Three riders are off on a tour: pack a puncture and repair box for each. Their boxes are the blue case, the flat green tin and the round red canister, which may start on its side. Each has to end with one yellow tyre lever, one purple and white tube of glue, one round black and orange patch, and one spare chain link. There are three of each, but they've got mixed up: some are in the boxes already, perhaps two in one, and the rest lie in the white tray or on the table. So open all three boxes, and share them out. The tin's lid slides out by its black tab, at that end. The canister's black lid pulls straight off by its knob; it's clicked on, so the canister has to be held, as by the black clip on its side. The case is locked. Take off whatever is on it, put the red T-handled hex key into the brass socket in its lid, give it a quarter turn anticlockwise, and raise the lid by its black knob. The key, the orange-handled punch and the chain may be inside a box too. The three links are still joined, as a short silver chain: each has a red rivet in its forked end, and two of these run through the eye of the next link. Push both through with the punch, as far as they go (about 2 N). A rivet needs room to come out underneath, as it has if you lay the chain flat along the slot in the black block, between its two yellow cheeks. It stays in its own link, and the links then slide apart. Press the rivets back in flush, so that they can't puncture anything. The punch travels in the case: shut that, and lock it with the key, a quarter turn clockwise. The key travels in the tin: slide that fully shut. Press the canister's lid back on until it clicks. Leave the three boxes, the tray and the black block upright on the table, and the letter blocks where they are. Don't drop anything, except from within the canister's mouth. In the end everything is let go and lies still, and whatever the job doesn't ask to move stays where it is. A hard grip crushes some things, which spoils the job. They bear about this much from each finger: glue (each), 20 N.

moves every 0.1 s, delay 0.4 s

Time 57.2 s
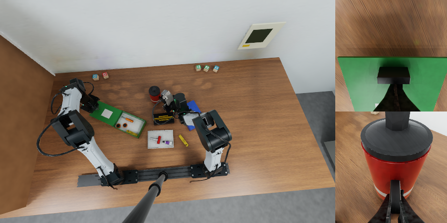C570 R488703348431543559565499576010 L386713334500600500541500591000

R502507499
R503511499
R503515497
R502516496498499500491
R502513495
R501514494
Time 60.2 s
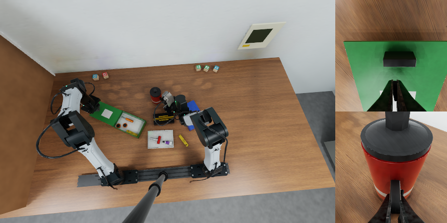C570 R489708348431541559565499576010 L389710332501600497543502590004

L541484509507528496500
L542484509508529496505
L542483509508529497500
L541483509509529497505
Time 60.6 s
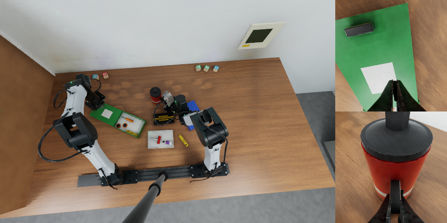C570 R489708348431541559565499576010 L401703335504600504564495577008

L542483509509529497500
L542483508509529497506
L542483507509528497500
L542483508510528497505
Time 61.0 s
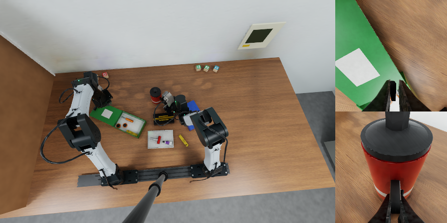C570 R489708348431541559565499576010 L413700338509599508582488556014

L542483507511528498500
L542483507511529498505
L543483506510529498500
L542482507511528498506
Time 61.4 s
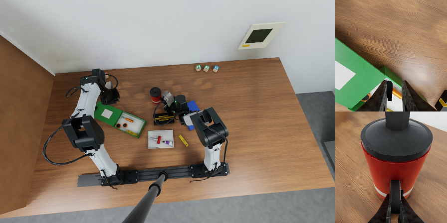C570 R489708348431541559565499576010 L425697340514598512594483531020

L542481509512528498500
L542478510514528499506
L543476511515528499500
L543474511515528499505
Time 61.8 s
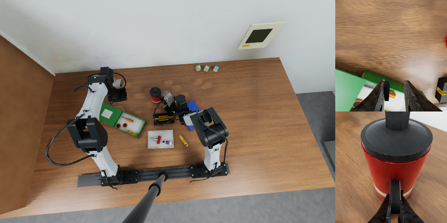C570 R489708348431541559565499576010 L436695342519597515598480503027

L543473511515527499500
L543472513517527499505
L543472514517527498500
L543472513517527499505
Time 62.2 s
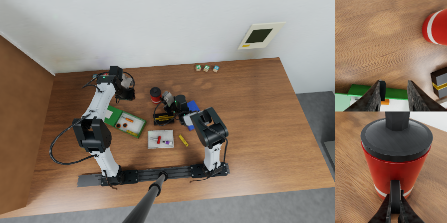C570 R489708348431541559565499576010 L448693344524595518595481475033

L541472513517525499500
L532478510513520499500
L528481508511517499500
L524482509510515499500
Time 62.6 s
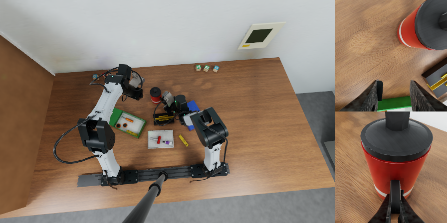C570 R489708348431541559565499576010 L459689347529593523585486450039

L525484509510514499500
L524486508509513499500
L521489507507511499500
L516491507506508499500
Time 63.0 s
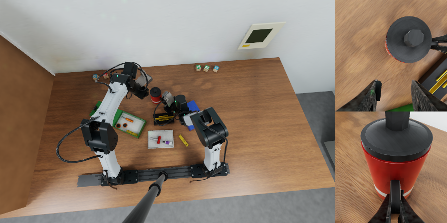C570 R489708348431541559565499576010 L466686348532591526576492435040

L515495507505507498506
L515499506504507499506
L516502505504508499500
L517504504504508499500
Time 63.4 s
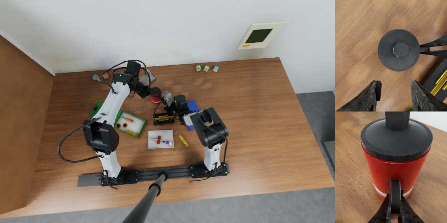C570 R489708348431541559565499576010 L470684350534590529570497428040

L514505503502506499500
L511507500500505499500
L509507499499504499500
L509508499499503499500
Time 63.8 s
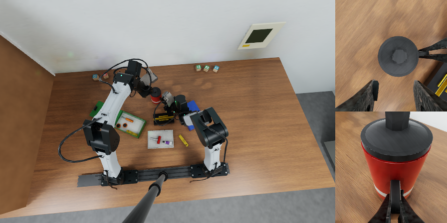C570 R489708348431541559565499576010 L472683352535588532566501425046

L509507499498503499500
L509507499498503499500
L508507499498503499500
L505504500
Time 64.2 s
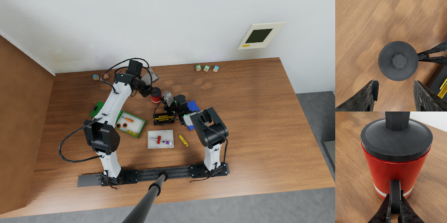C570 R489708348431541559565499576010 L473682352536588532565502424046

L502500500
L501497501
L500497501
L500497501
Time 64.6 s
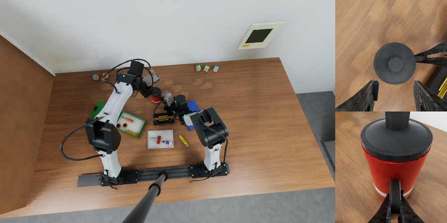C570 R489708348431541559565499576010 L475685351537588530563499423046

L500497502
L500497502
L500498501
hold
hold
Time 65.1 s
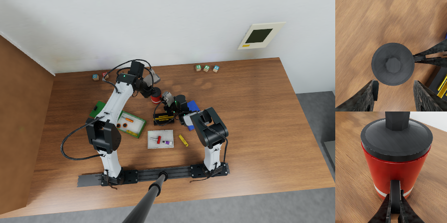C570 R489708348431541559565499576010 L475685351538588529563499422046

L506502503
L512505506
L512512505501499500500
L509517502
L503518500
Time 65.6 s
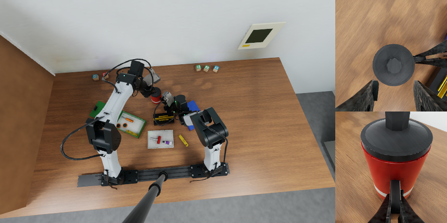C570 R489708348431541559565499576010 L475684352538588530563500422046

L498523496496497502500
L496522497496497502500
L496523497497497502500
L496522497497497502500
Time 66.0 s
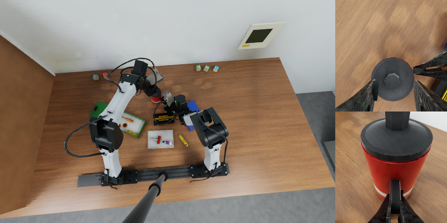C570 R489708348431541559565499576010 L480686354540586533561502421046

L497521498496497502500
L498519500496497502500
L498518501497498502500
L498513501498498502500
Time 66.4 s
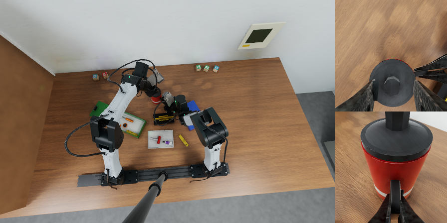C570 R489708348431541559565499576010 L480688355540586533561502421046

L498507502
L498504502
L498504502
L498503502
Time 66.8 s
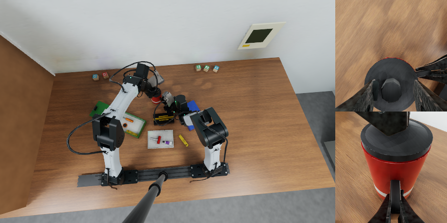C570 R489708348431541559565499576010 L480693355539587530562500421046

L498503502
L498503502500498501491
L498502501500498501491
L499501500500499500482
L499501500500499500482
L500501499500499500482
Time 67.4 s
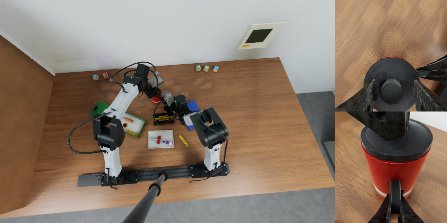C570 R489708348431541559565499576010 L480693355538587530562500422044

L499502498499500500485
L499502498499500500486
L499502498499500500491
L499502498499500500491
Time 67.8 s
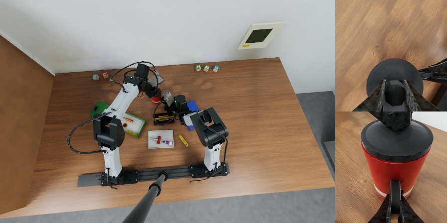C570 R489708348431541559565499576010 L480693356538587531563501422021

L499502498499500500491
L499502498
L499502498
L499502498
